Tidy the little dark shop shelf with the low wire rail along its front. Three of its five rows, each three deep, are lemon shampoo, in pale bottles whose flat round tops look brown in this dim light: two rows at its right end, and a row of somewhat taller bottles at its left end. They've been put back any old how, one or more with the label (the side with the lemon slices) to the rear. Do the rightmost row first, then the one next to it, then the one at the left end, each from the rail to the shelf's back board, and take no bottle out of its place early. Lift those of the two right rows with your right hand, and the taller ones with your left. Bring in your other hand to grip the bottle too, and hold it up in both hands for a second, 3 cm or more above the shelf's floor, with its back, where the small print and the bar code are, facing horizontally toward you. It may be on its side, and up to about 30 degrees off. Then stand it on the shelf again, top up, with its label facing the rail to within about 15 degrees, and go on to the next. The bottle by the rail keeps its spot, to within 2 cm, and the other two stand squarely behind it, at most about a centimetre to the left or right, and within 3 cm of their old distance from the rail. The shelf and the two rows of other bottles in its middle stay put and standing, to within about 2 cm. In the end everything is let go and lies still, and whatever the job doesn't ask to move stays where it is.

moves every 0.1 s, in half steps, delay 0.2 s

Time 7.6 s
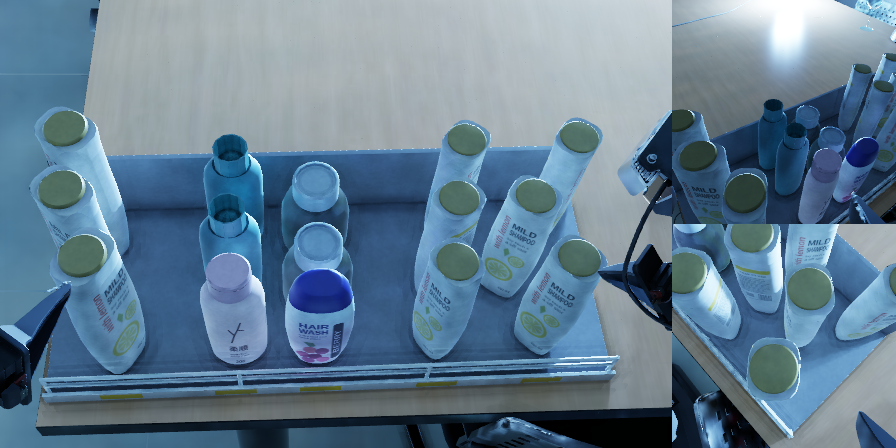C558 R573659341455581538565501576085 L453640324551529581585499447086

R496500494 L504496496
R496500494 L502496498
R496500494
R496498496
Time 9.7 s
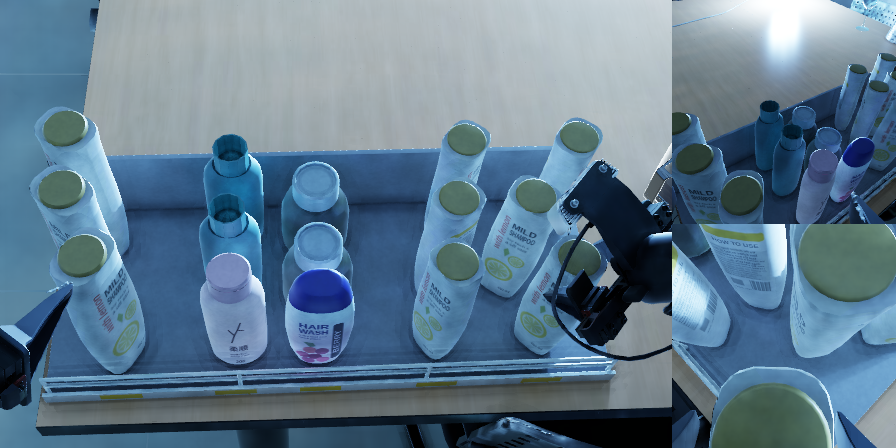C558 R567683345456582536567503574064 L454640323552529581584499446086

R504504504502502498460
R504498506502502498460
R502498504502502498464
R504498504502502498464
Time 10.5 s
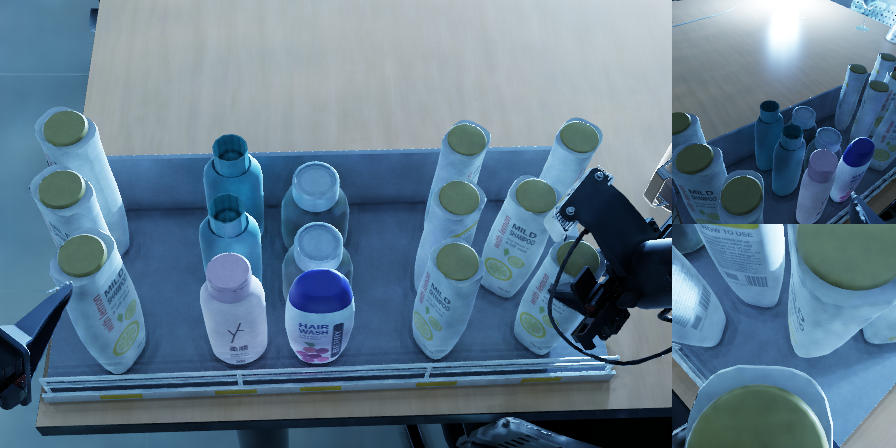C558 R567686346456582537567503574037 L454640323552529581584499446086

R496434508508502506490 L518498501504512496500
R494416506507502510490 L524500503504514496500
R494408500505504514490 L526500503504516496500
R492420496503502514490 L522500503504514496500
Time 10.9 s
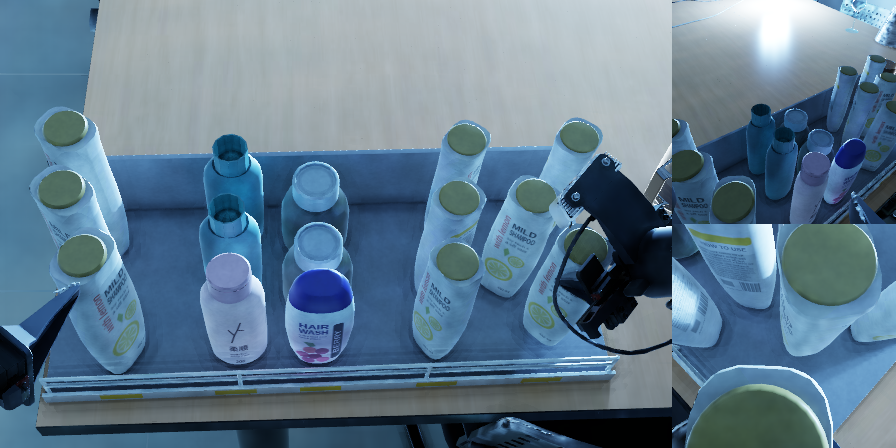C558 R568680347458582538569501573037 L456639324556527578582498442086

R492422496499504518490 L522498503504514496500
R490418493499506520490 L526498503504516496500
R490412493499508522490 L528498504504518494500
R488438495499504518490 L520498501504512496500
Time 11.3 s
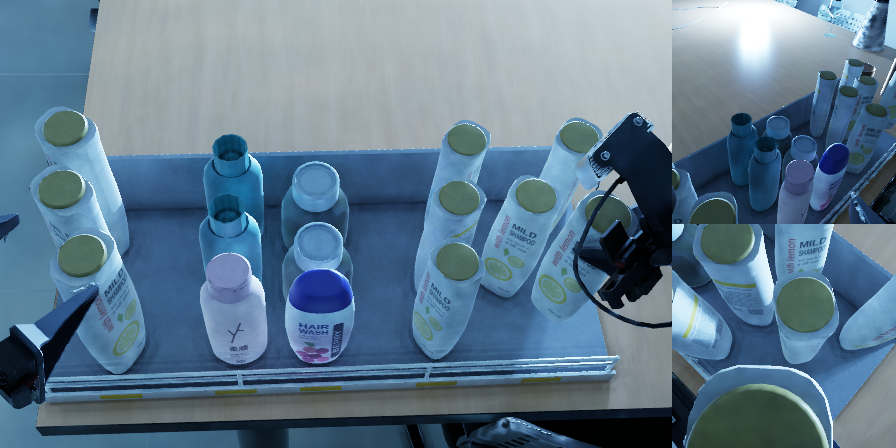C558 R568668347456581540571504571037 L459639324563524574577497436086

R488438493497506522490 L520498501504512496500
R488428491495510526490 L522498501504514496500
R486410491496512530490 L526500501504518494500
R482434493501506524490 L518500501502512496500
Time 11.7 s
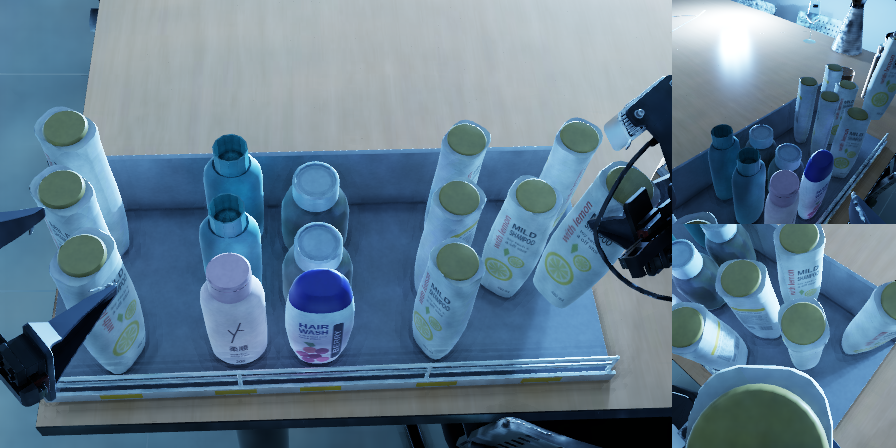C558 R569654346452578541575512565037 L464639325570521568570497429086

R479440489496508530490 L524500501502516496500
R477430487492512536490 L532498504504520494500
R476434491496508532490 L526496501504518494500
R465446486494508538490 L526492501506518494500
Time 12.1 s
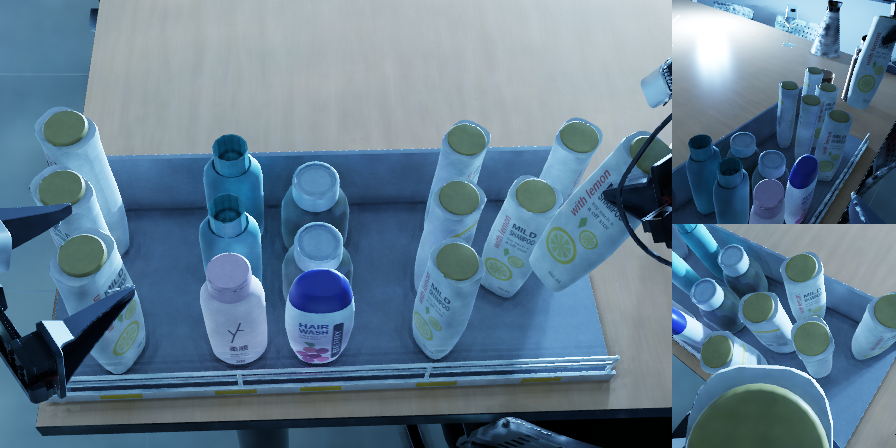C558 R568643345447573543579523557037 L468639326577518561563496422086

R461454486488510541490 L530494502506522492500
R451454485487512547490 L536494502506528492500
R443454483487510549490 L536492500506530492500
R439462482487508551490 L534492500506528492500
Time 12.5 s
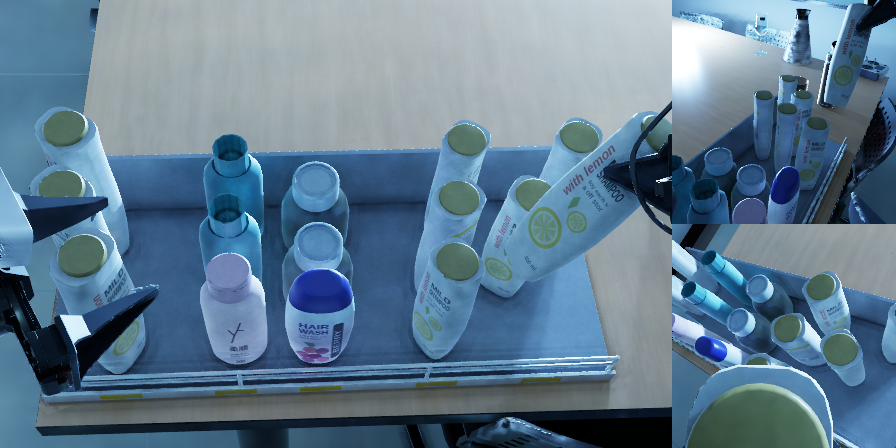C558 R564636344439566544578541547037 L473639327585514551552496415086

R439466484489506551490 L532494500506528492500
R439470484489504551490 L528494502506528492500
R439470486489504551490 L526494499504528492500
R437474484489502551490 L522494499504526492500
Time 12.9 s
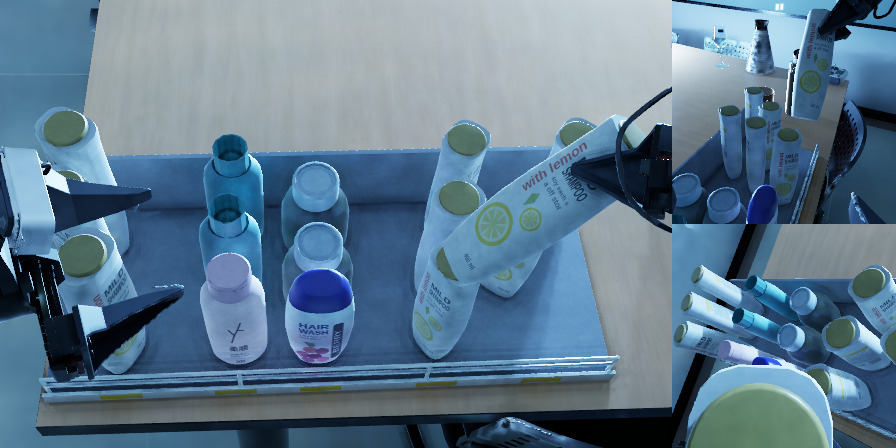C558 R556634341428555543569564533037 L479639327593508535536497407086

R437476484491502550490 L518494497504524494500
R437478484491502550490 L514494497504520494500
R439478484491502550490 L510496497502516496500
R439480484491502550490 L508496498502510496500
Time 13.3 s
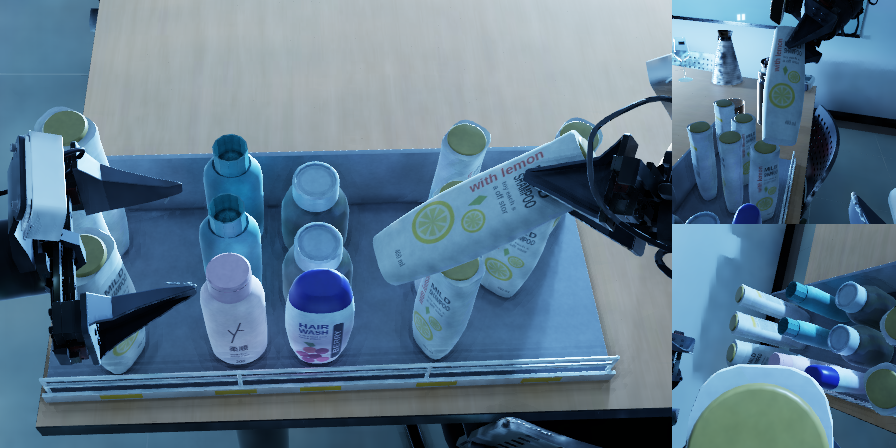C558 R546636339419540544552583520037 L483639328598503521521498402086

R441480485491502548490 L506496498502508498500
R445478485493502546490 L504498498
R455476489496504538490
R466474494498504532490
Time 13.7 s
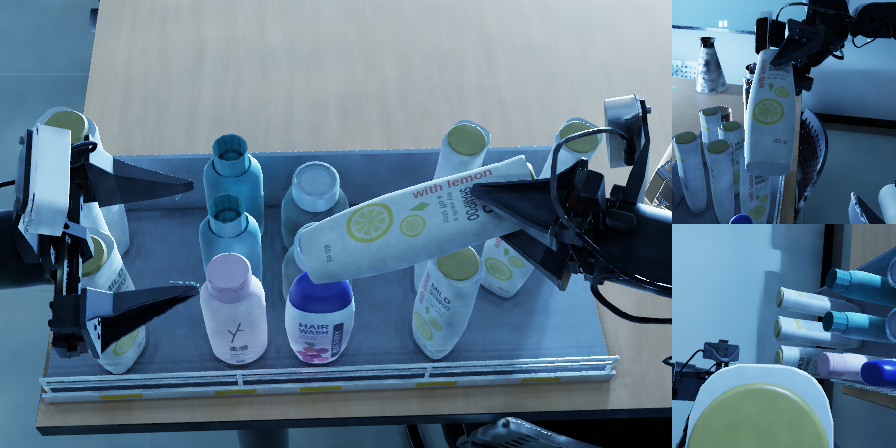C558 R536639337413523544529596507037 L484638328599501514514499401086

R474474497501504526490
R480476497503504520490
R484476497505504516490
R486476497507504516490
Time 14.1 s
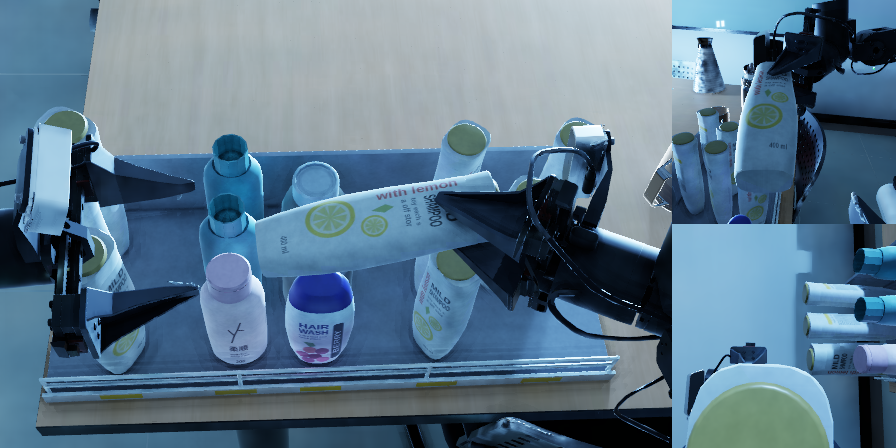C558 R529640335412511546512599499037 L484638328599501514514499401086

R490474497509504513490
R490474497507502512490
R490474497507502512490
R492476498507502512490
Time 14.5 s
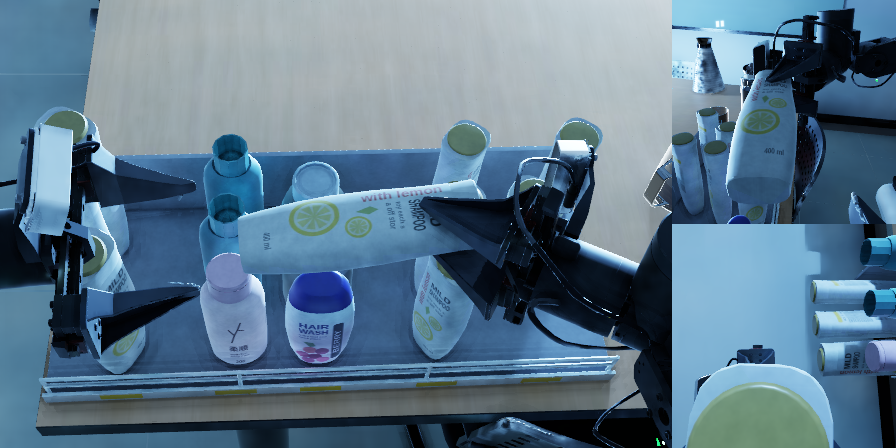C558 R526641335412507547505600495037 L484638328599501513513499401086

R496474500510502509490
R500472500512502505490
R502472500514502505490
R502472500512502505490
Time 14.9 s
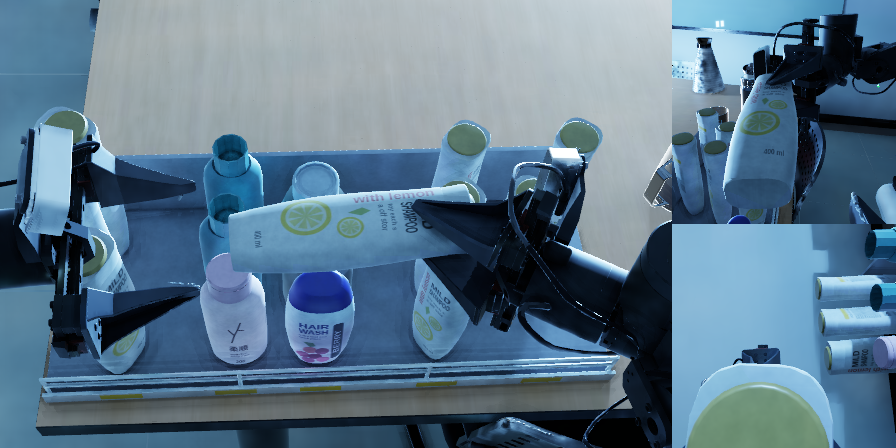C558 R525642335412505547501600493037 L484638328599501513513499401086

R502472500512502503490
R502472500512502503490
R500474500510502503490
R500480500508500502490
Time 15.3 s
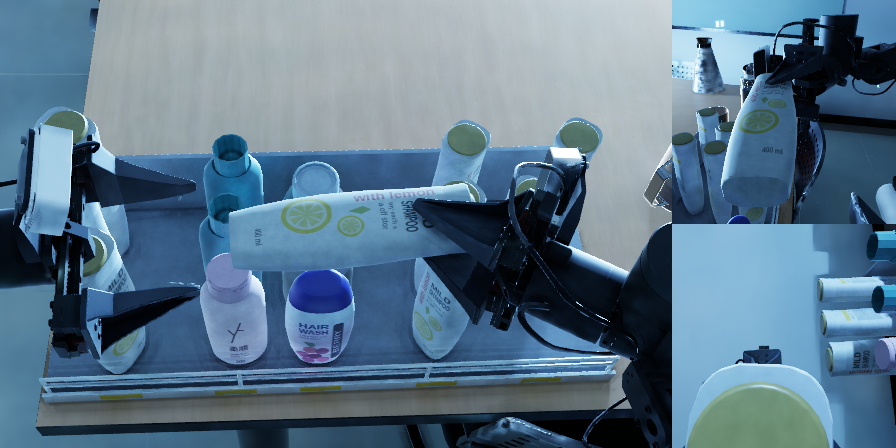C558 R525641335412504548501600494037 L484638328599501513513499401086

R500490500
hold
hold
hold
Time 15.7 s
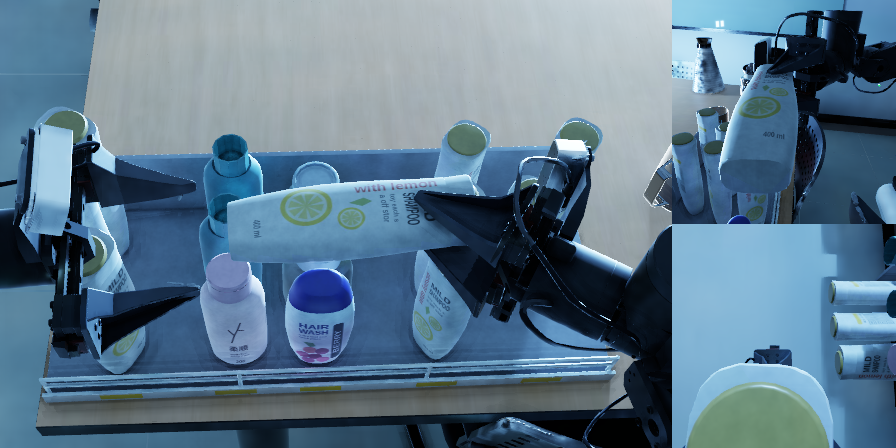C558 R525638335412501548500600498037 L484638328599501513513499401086

L508502502498500498500
L516504505
L533506512494502496500
L547508515492502494500
L557506515490502491500
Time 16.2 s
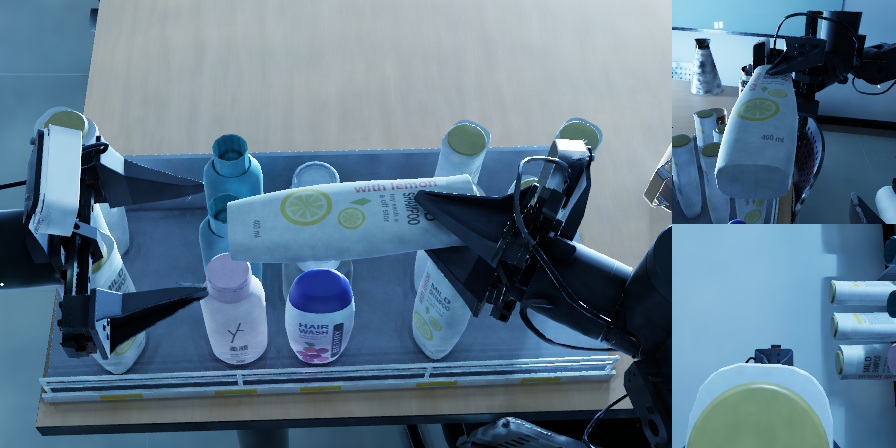C558 R525638335412501548500600498037 L487639328599500513513498401086

L559502515492500492500
L557498513496498496500
L553494513
L529494510
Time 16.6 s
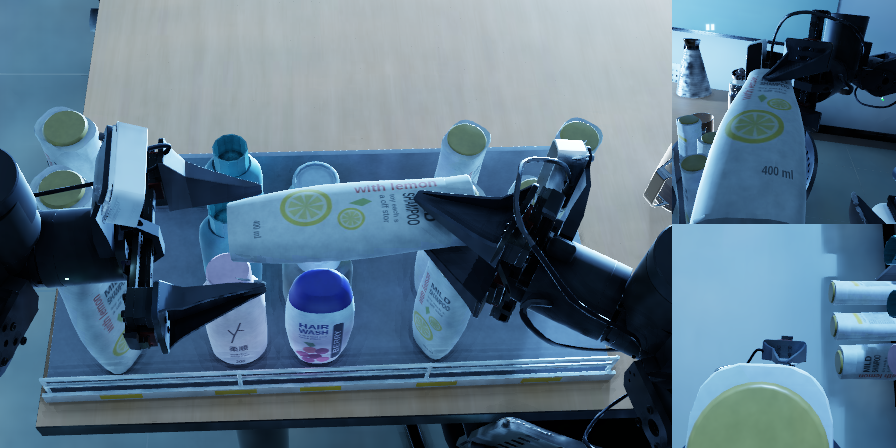C558 R525638335412501548500600498037 L497641330599497510510493401086

L518498507
L516498507
L514498505500500500460
L506498504500500500460
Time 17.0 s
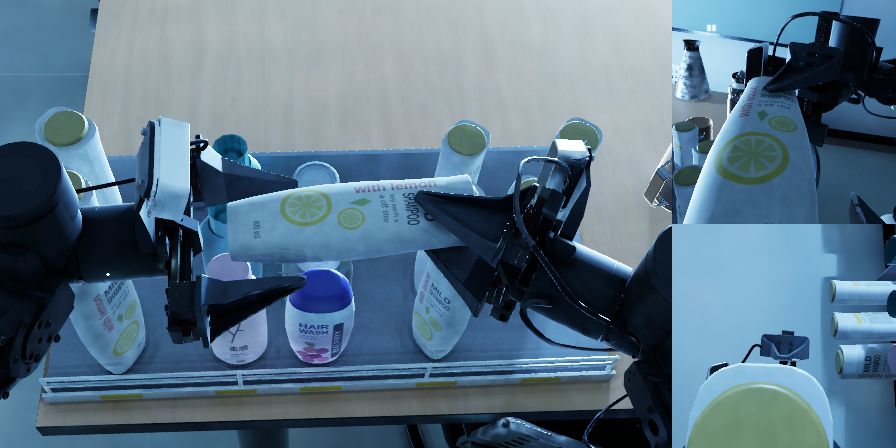C558 R525638335412501548500600498037 L504640331599497511511492401086

L500498504500498500460
L500496500500500500460
L500496500500500500460
L500498500500500500460
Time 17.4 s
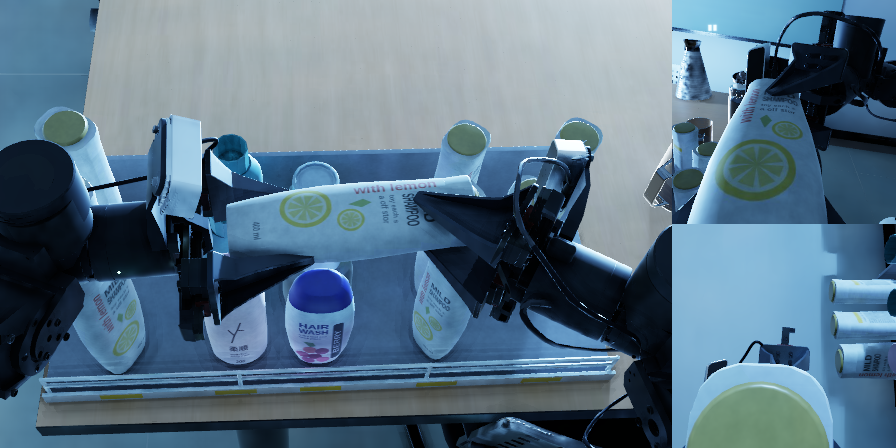C558 R525638334412501548500600498037 L505640332599497511511492401052

L500498500500500498460
R500508500500502500540
R500518500500502500540
R502526502498500500539 L500498500480500497490
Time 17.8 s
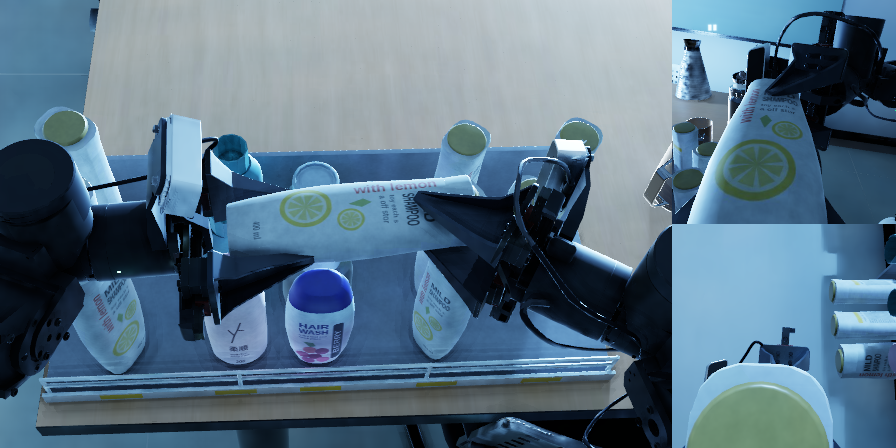C558 R525638334412500548499600498039 L505640332599497511511492401051

R500540504492498498519 L498494500460502494490
R500540506490498493505 L498490500426504490490
R500534506488496493500 L498490498403504486490
R500532506490496491500 L498490498389506486490
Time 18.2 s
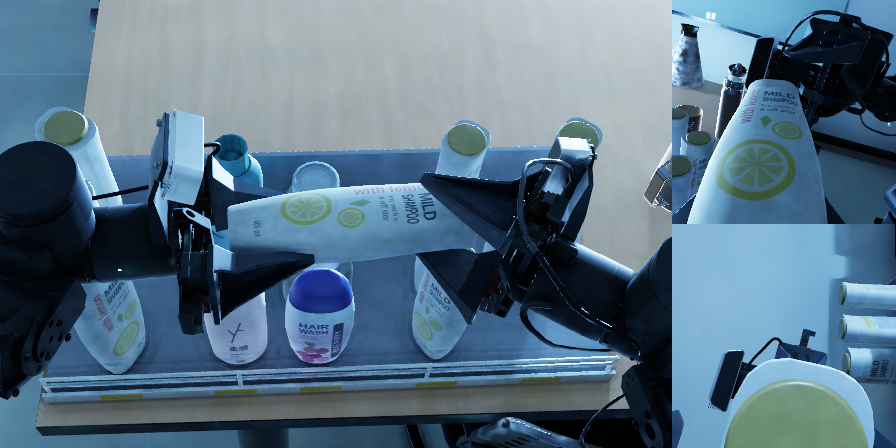C558 R525637334412496548498600503080 L505641332599498511511479403051

R500532506490494491500 L498490500385506485490
R500532506488494491500 L498490500383506485490
R500530508488494491500 L498490500383506485490
R500526504488496491500 L498488498405504487490
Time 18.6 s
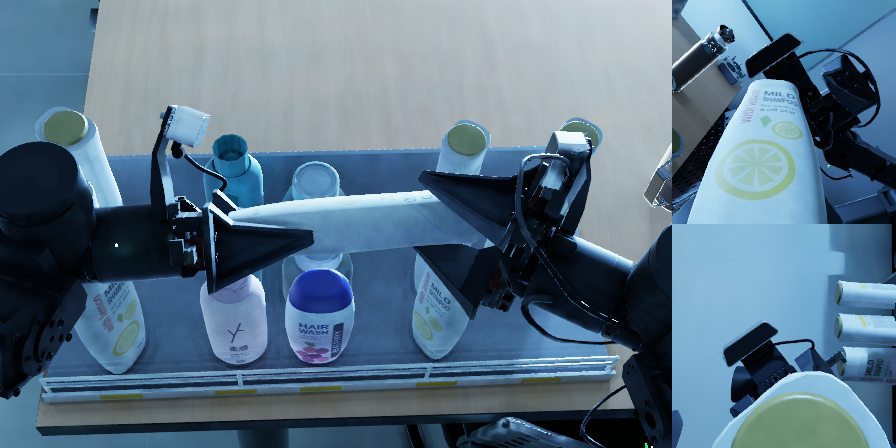C558 R525638335411498546500600504080 L505642332599498511504417444051

R500524502490498493500 L498488498424504490490
R500526502490498495460 L498490498460502492490
R500528502488498495460 L498488498486500495490
R500524500490498495460 L498490498
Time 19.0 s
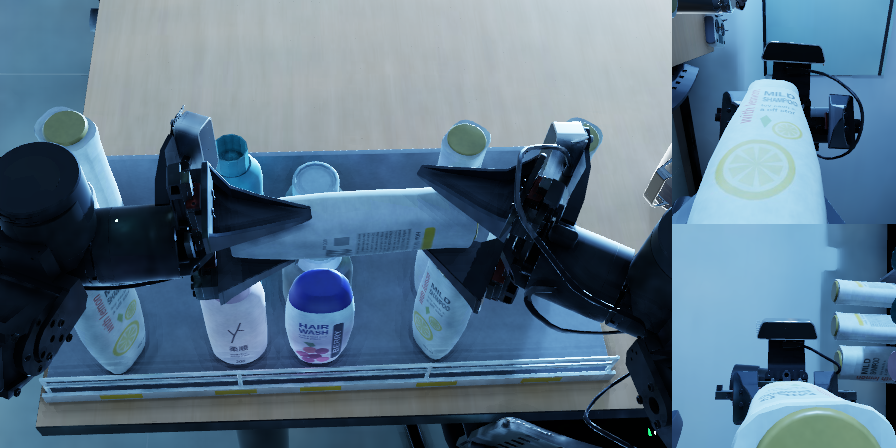C558 R525637336410500544502600504080 L505642332599498511498400495051

R500516498494500498460 L500496498
R500512498496500498460
R500512498496500498460
R500512498496500498460
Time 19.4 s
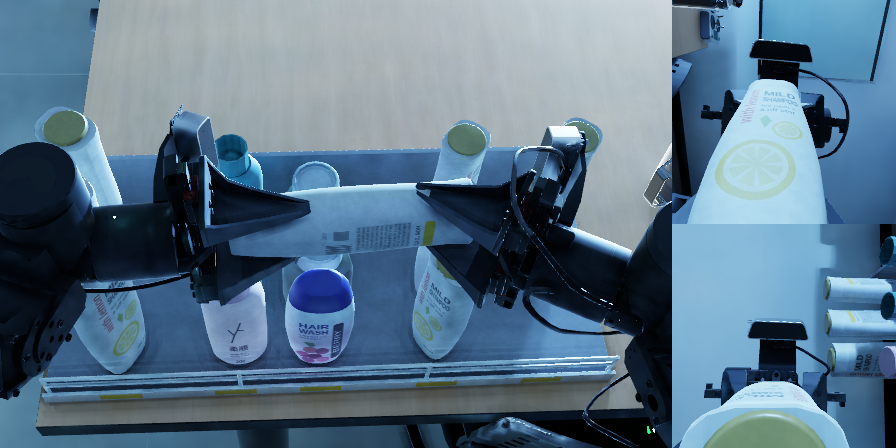C558 R525639336410503544503600500044 L505640332599496511496400501051

R500506500
R500502500
R498500500
R500498500
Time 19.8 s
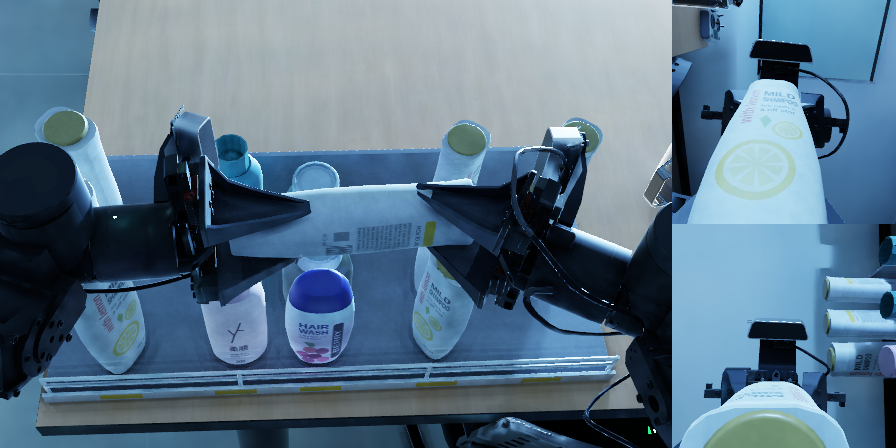C558 R525639336410503544503600500044 L505640332599496511496400502051

hold
hold
hold
hold
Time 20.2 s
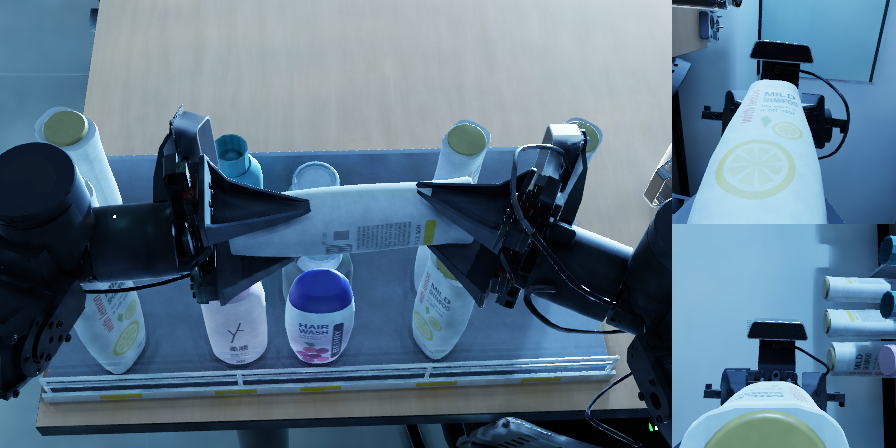C558 R525639336410504544504600499044 L505640332599496511496400502051

hold
hold
hold
hold
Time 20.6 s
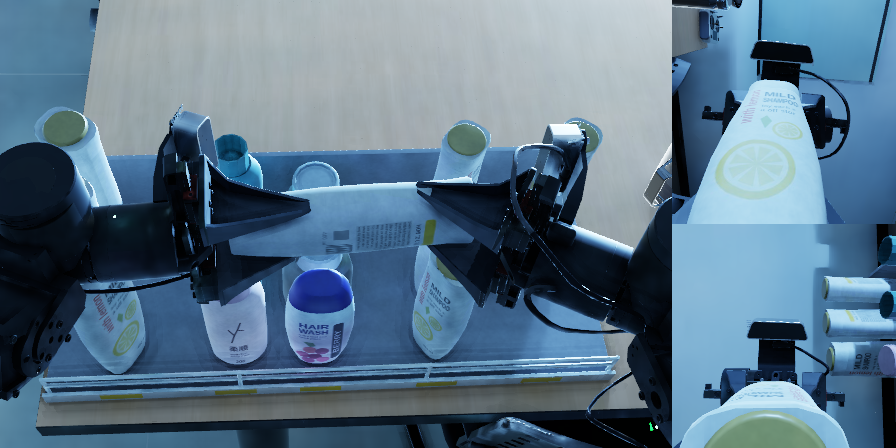C558 R525639336410504544504600499044 L505640332599496511496400502051

R500508500500500500538 L500498500
R500514500500500500538 L500496500
R500518500500500500533 L500496500536500504490
R498520500500500500513 L500494502574496506490
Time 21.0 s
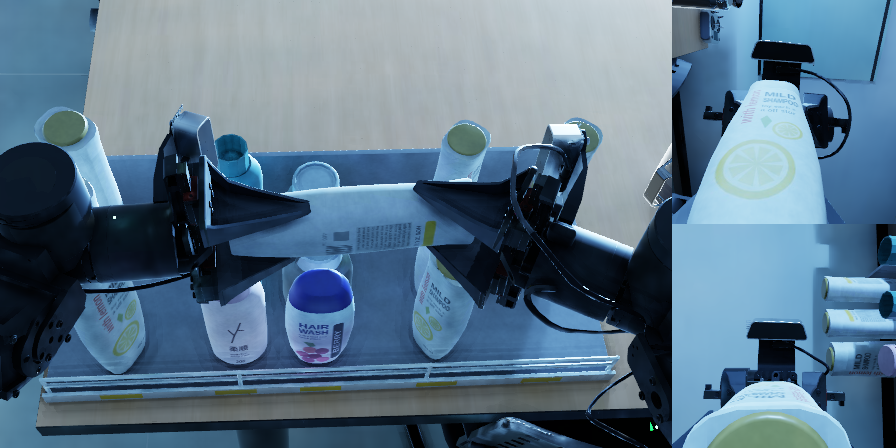C558 R525639336410504544504600499057 L505640332599497511497400501051

R498514500 L498490502608494510490
R500508500 L498488502626494511490
R500506500 L498488502634492512490
R500508500500504500500 L498488502636492512490
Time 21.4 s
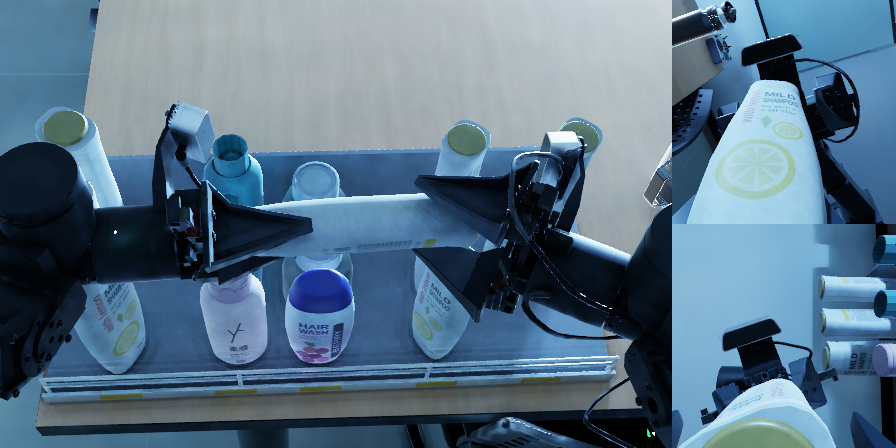C558 R525641336410504544504600499080 L505641331599498510501406466051

R500508500 L500486502636492512490
R500506500 L500486502636492512490
R500504498500504500500 L498486502636492512490
L498484502636492512490
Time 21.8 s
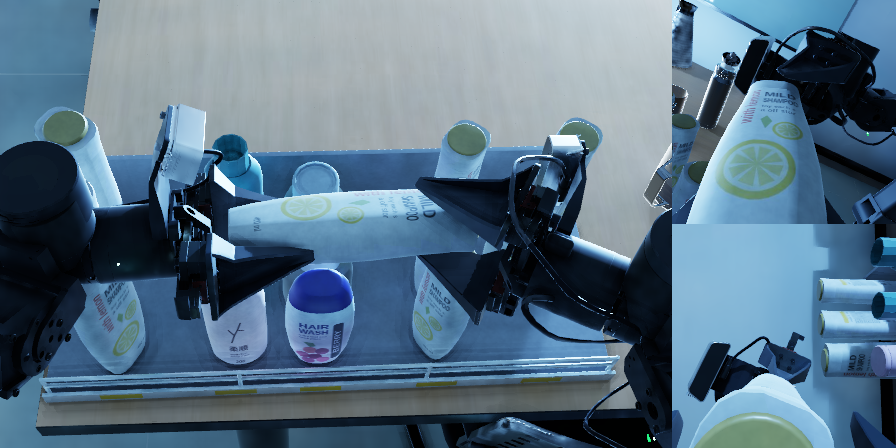C558 R525641336411504545504600499080 L505642331599498511509460409051

R498500498500504500500 L498484502636492512490
L498486502636492512490
R500496498500504500500 L500486500634492512490
R500492498 L500486500634492512490
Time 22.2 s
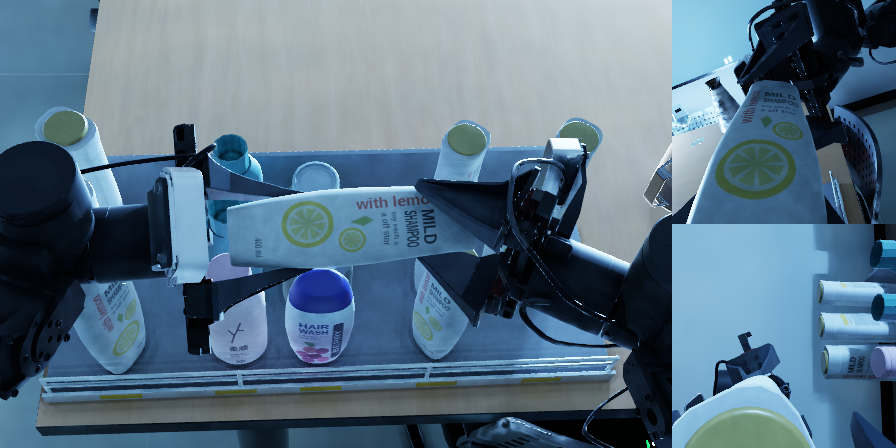C558 R525641336411504546504600500080 L505642332599498511511541410051

R500494498 L500488500588494507490
R500492500 L498490500578494506490
R500488500 L498490500586494507490
R500492500 L498490500562496506490
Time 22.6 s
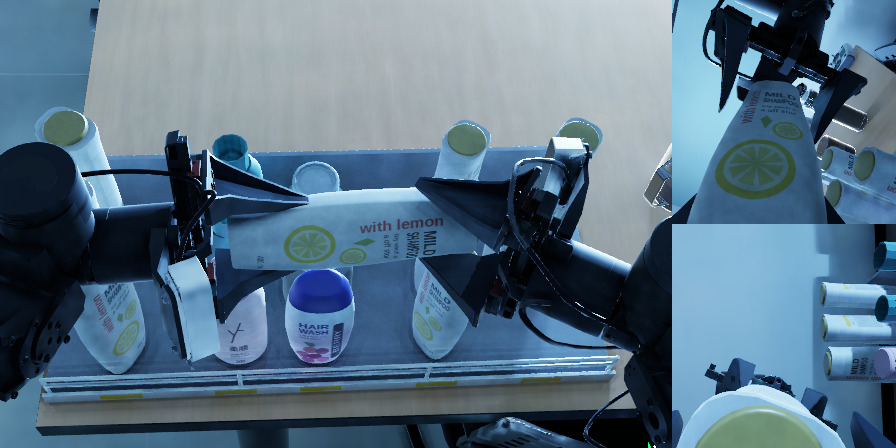C558 R525640335412504547504600500080 L505641332599497511506594467051

L500490502528498502490
L500490502506498498490
L498488502
L498488502
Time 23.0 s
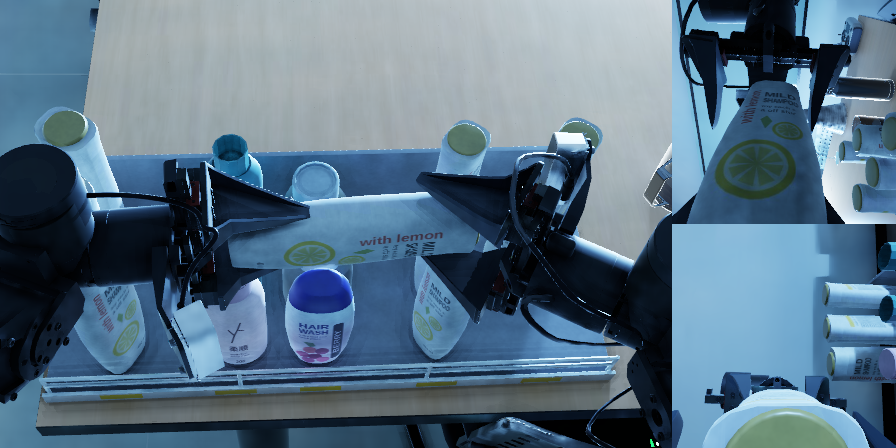C558 R525639335412504547504600500080 L505641332599497511503600499051

L500488502
L500490500
L500490500
L500492500
